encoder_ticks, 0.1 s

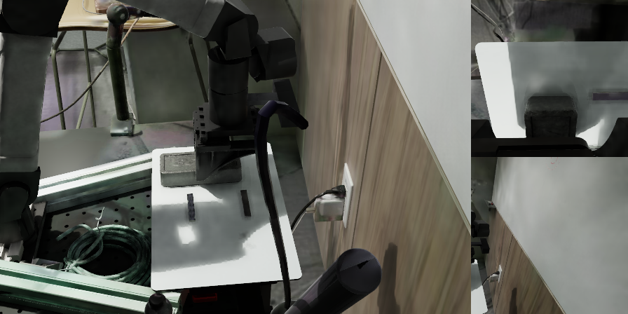R joints 16 107 76 -60 0 15, 276 92 77, -2 0 -100, 2 -100 0, 46. Camera 272 -628 674, 6 77 -63, 100 -8 0
2232,3262,2909,1366,2047,2221,46

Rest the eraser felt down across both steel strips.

2199,3250,2975,1286,2047,2186,1
